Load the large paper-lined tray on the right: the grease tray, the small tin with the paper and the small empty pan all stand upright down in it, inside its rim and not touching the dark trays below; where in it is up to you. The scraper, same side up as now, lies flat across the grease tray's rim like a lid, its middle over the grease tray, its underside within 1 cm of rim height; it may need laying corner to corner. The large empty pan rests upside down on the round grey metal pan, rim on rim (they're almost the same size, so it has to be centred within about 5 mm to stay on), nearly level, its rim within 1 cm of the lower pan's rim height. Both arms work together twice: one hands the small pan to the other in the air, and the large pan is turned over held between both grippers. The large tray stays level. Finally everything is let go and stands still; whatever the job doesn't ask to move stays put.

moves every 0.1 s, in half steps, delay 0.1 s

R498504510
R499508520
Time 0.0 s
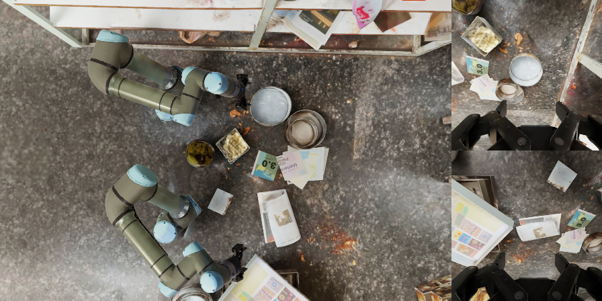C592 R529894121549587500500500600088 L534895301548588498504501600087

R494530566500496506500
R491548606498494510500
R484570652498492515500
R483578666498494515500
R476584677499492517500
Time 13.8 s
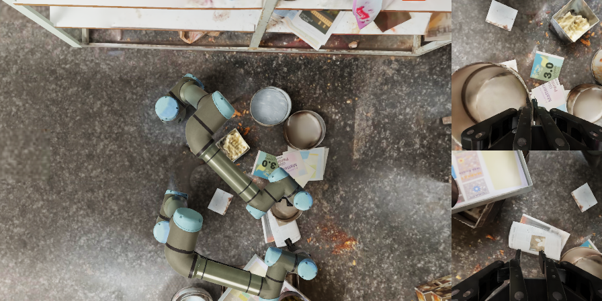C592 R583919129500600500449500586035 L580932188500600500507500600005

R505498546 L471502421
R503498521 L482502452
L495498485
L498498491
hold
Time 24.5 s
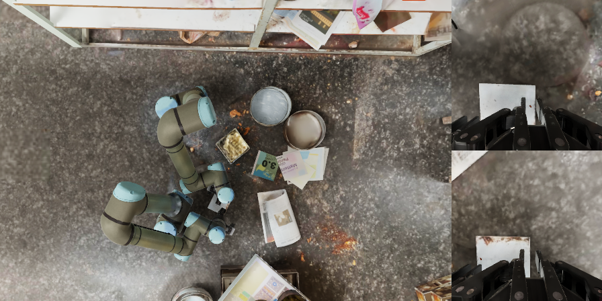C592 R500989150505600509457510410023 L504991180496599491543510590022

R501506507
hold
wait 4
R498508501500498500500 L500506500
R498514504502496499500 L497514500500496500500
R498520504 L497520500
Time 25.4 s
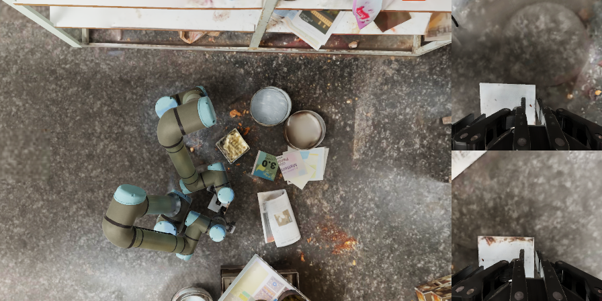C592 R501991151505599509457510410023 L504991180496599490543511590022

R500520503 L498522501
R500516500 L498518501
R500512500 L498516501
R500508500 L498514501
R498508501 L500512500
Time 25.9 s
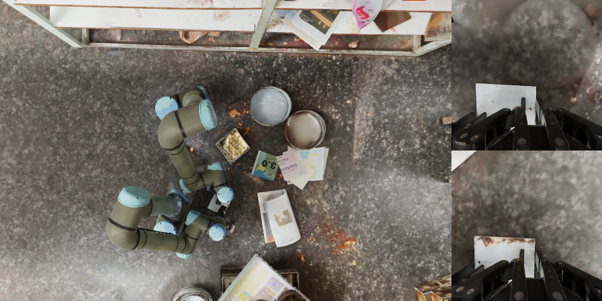C592 R501994152505599510458511410023 L504994180496599490541511590022

R498506501 L498508501
L498504501
hold
hold
hold
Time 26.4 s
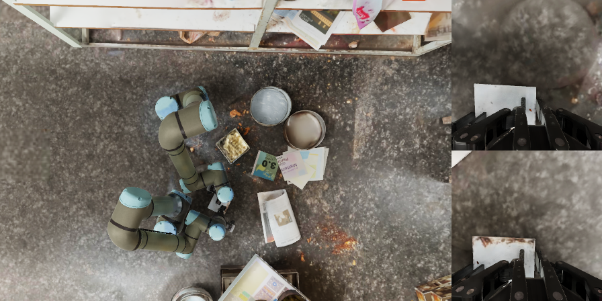C592 R500995152505599510458511410023 L504995180496599490541511590022

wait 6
L499500498
L499500496
L499500496
L499500496
L499500496
L498500494
L499500493
R501498502 L499498496
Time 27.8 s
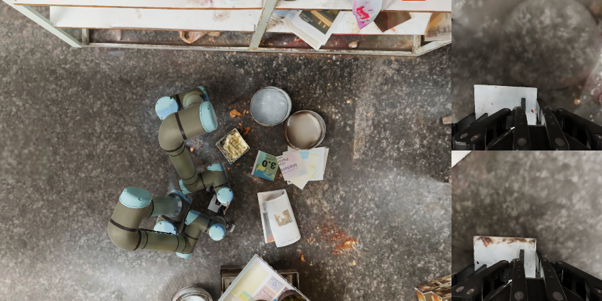C592 R500995152505599510458511410023 L503995179496599490541510590022

R501496502 L500496497
R501492502 L499492498
R501488502 L499488496
R503484500 L499480496
R503480500 L500478494
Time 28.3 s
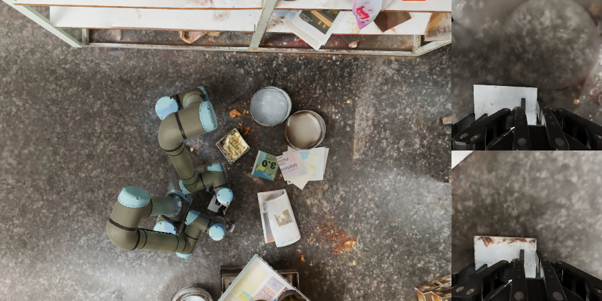C592 R500994152505599510458511410023 L503995179496600491541510591022

R503476500 L499472496
R503474500 L500472494
R503474500 L500470494
R503476500 L500472494
R501484502 L500480497
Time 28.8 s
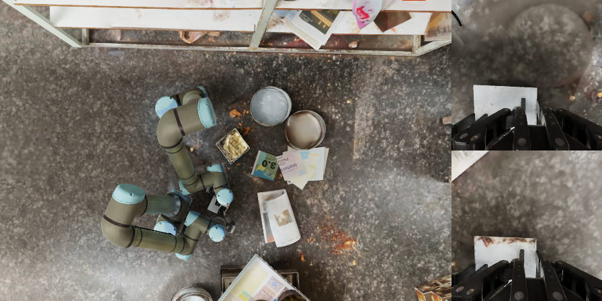C592 R500989152505599509458511410023 L503990179496600491541510591022

R501492502 L500488497
L500494494
L500496494
L500496494
L499496496
L500496497
L500496497
L499496496
L500496494
L500496494
L500496494
L500496497
R504496505 L500494500
R505494509 L501492504
R511482531500496500500 L505480527498496501500
R515474551500494500500 L508470546
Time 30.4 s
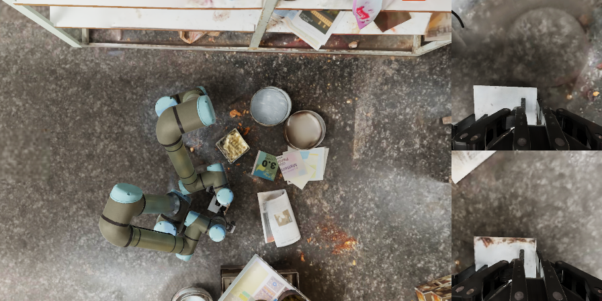C592 R501987153505599509458510410023 L503988180496600491541510591022

R520462572500490500500 L511460567498492501500
R523460581500490500500 L513456576499492498500
R525456587500490500500 L513454582499488498500
R524458588500490500500 L514454583497490500500
R524466588502490499500 L514464580498490501500
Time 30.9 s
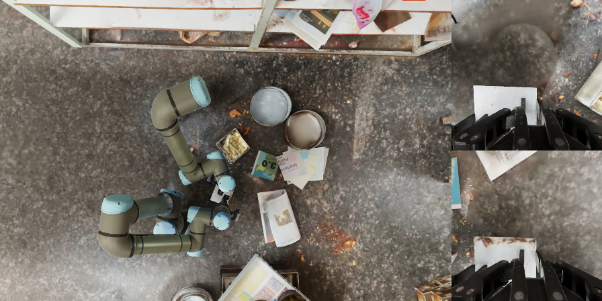C592 R505979169504600509465510407023 L506980197497600491535510593022

R524474588502490499500 L513472582498490501500
R525486587502490499500 L513484582500490500500
R526492588500490500500 L513490582497490500500
R526498588500490500500 L514496580497490500500
R526498588500490500500 L514496580497490500500
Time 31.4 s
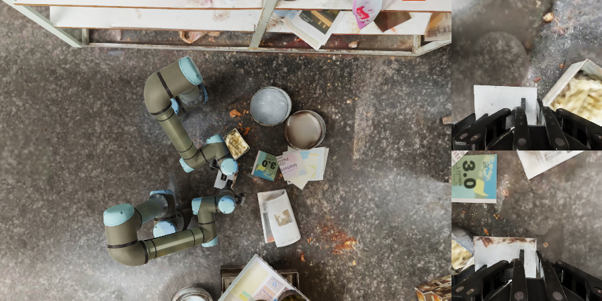C592 R510975189503599510472510404023 L509976216497600490527510596022

R525496587502490499500 L514496580500490500500
R525496590502488499500 L514496580500490500500
R525496590502490499500 L514496580500490500500
R526498591502490499500 L516496582497490500500
R525496590502490499500 L514496580497490500500
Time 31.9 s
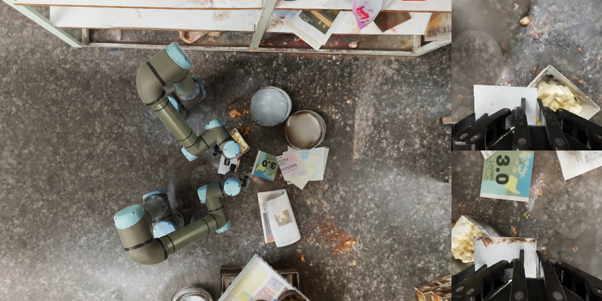C592 R516975209502599510480510402023 L512976235498600491519509598022

R525496590500488500500 L513496582497490500500
R524496582500490500500 L512496575499492498500
R523498578501492502500 L511496570497492500500
R516498555503494500500 L509498547
R510498539 L506498532
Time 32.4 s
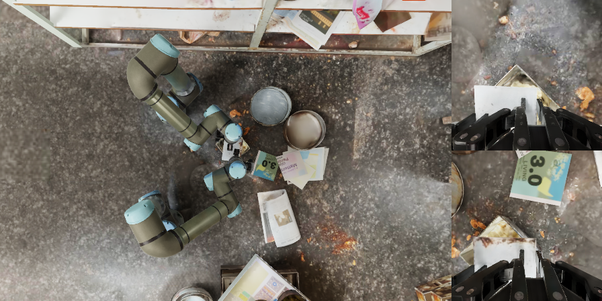C592 R521975227501599510487510401023 L515976253499599490512510599022

R504498517 L502498509
R504496510
R501496504 L500496497
R501496504 L500496497
R501496504 L500496497
R503496503 L499496496
R503496503 L499496496
R503496503 L500498497
R503496503 L500498497
R503496503 L500498497
R503496503 L500498497
R503496503 L500498497
R503496503 L500498497
R503502503 L500504497
R503510503 L500512497
R503514503 L502514496
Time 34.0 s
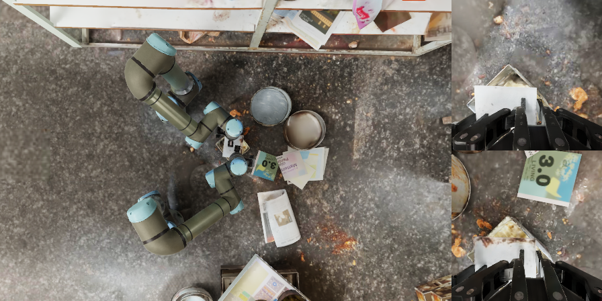C592 R521976230501599510489511401023 L516976256499599490511510599022

R500514503 L502512496
R500508503 L502506496
R500506503 L499504496
R500502500 L502500499
R500500497 L501500502
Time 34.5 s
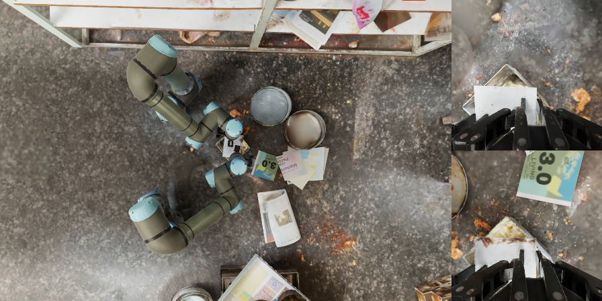C592 R522978230501599510489511401023 L516979256499599490511510599022

R500498494 L503496503
R502496493 L501496504
R501486492 L501486507
R501474492 L501476507
R502478493 L510476512500498500500
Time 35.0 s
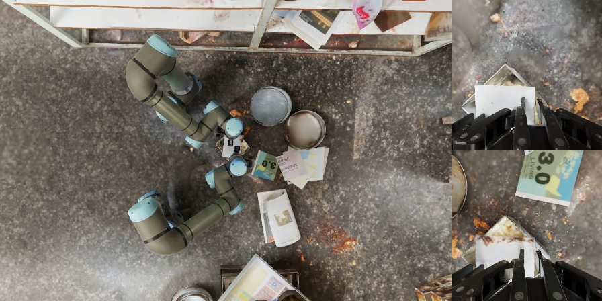C592 R521978229501599511489511401023 L516978257499599489511511599022

R503488497 L520484517
R503496500 L560480535503494500500
R503496500 L593470549503492500500
R497496503499504498500 L633460549506488500500
R492496507497510500500 L645456541506488500500
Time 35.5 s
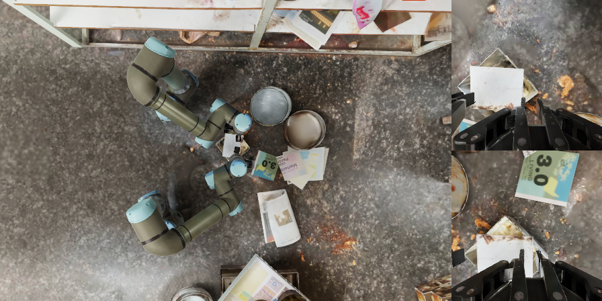C592 R521976228501599511488511401023 L528972264499600491507509599022

R466496522496536501500 L655454532506488500500
R442496534493560504500 L654452533506488500500
R414496548491584505500 L655454532506486500478
R407494552490592506500 L656452534506486500478
R419494547491582505500 L656454534504486499480
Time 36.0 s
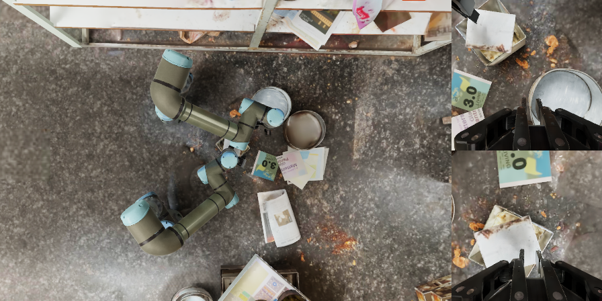C592 R509975235501600505450505413023 L563962272499600495497505600011

R438494538493566504500 L655452532504488499500
R467498520496536501500 L652454532504488499500
R485496510497516500500 L649454532506488500500
L619466527504490502500
L589474520503492500500
